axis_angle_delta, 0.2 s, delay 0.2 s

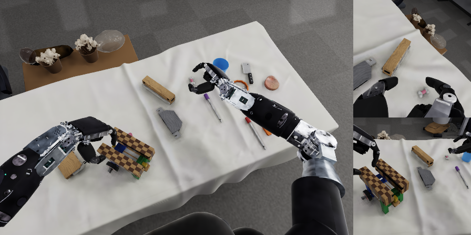R 537 -248 130, 65 49 -58, 73 -61 30, 46, tips 28 7 145, 17 74 143, 2 26 75, -14 30 76, -32 34 79. L 384 85 155, -25 -20 -95, 62 -79 0, 36, tips -15 19 141, -5 78 137, 6 33 70, 22 35 69, 39 39 69. Camera 125 -7 764, 41 -18 -89, -39 -92 1

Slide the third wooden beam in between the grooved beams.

right position: 1.1 5.6 -2.7; rotation: 0.44 0.87 -0.21 12.5; gripper: 5.2; thumb: 0.0 0.1 0.0; index: 0.0 0.0 0.0
left position: 0.0 0.0 0.0; rotation: -0.59 -0.44 -0.68 0.1; gripper: 4.3; thumb: 0.0 0.1 0.0; index: 0.0 -0.1 0.0; ring: 0.0 0.0 0.0
